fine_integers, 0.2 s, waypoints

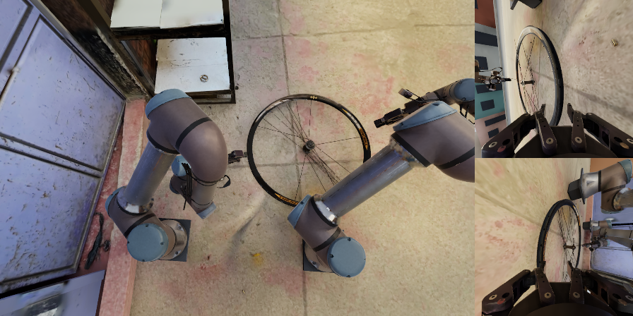R 540 -556 132, -25 79 -56, -19 53 83, 51. L 368 35 92, 34 -71 -61, -16 60 -79, 52. Camera 72 -1 1083, 28 5 -96, 6 -100 -4
53996,-55584,13162,4258,-26333,-13938,5107,36783,3537,9181,-4352,25882,-12369,5170

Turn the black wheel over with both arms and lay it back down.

54821,-56207,9113,4576,-25365,-14675,5127,33477,2211,8605,-4609,26025,-13698,5068
